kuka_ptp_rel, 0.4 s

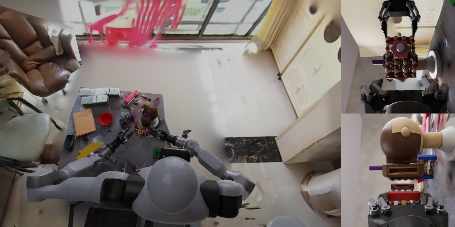R joints -40 62 -27 93 120 -23 -13, 429 170 135, 31 95 1, 0 1 -100, 71. L joints 72 -10 13 -98 37 -6 -53, 433 283 133, 80 -60 -1, 0 2 -100, 87. Camera -130 -1 1291, 52 3 -86, 8 -100 1

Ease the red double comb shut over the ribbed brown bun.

R: GRIP(54.2)
L: PTP_REL {A1 -2.65, A2 -2.47, A3 -0.60, A4 0.17, A5 0.53, A6 -0.52, A7 3.73}
L: GRIP(87.5)
